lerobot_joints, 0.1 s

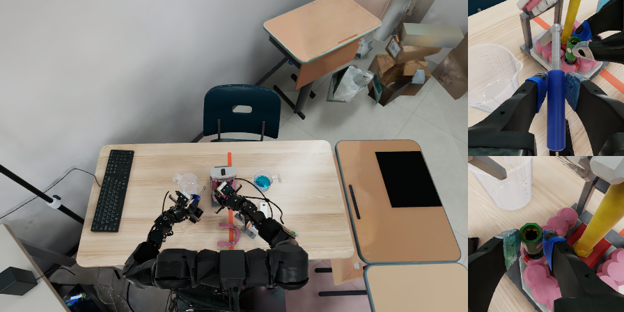R joints 30 6 -56 44 25 11 4, 375 62 89, 59 67 -45, 75 -66 0, 19. L joints -6 -43 33 76 -30 -23 -7, 334 141 126, 70 -59 -41, -65 -76 0, 16. Camera -113 7 1295, 49 -2 -87, -2 -100 1
{"right_j1.pos": 30.3, "right_j2.pos": 6.0, "right_j3.pos": -56.3, "right_j4.pos": 43.8, "right_j5.pos": 25.2, "right_j6.pos": 11.5, "right_j7.pos": 3.7, "right_grip.pos": 21, "left_j1.pos": -6.1, "left_j2.pos": -43.2, "left_j3.pos": 32.7, "left_j4.pos": 75.6, "left_j5.pos": -30.4, "left_j6.pos": -22.9, "left_j7.pos": -7.0, "left_grip.pos": 17}

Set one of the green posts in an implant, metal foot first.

{"right_j1.pos": 30.6, "right_j2.pos": 4.8, "right_j3.pos": -56.6, "right_j4.pos": 40.4, "right_j5.pos": 24.9, "right_j6.pos": 11.9, "right_j7.pos": 5.8, "right_grip.pos": 0, "left_j1.pos": -5.9, "left_j2.pos": -43.1, "left_j3.pos": 32.8, "left_j4.pos": 75.2, "left_j5.pos": -30.2, "left_j6.pos": -22.8, "left_j7.pos": -7.4, "left_grip.pos": 0}
